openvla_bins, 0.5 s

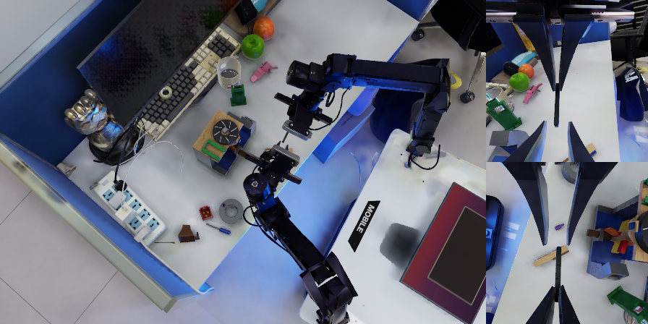R 137 -101 1210, -37 57 74, -90 -43 -12, 4. L 111 -44 1208, 36 -82 44, 89 45 11, 20. Camera 1332, 0 -27 -96

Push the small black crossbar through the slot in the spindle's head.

128 128 128 128 128 128 0 131 119 133 128 128 128 56
